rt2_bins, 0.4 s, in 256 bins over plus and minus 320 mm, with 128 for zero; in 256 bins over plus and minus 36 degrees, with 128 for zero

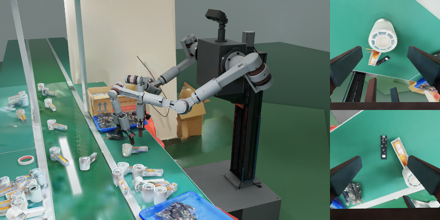R 471 -17 94, 0 0 -100, 39 92 0, 78. L 565 29 81, -25 -19 -95, 47 -88 6, 78. Camera 942 1677 880, -32 -88 -34, -94 34 0

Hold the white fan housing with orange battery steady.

0 130 127 125 128 128 128 158 128 129 124 128 129 128 2
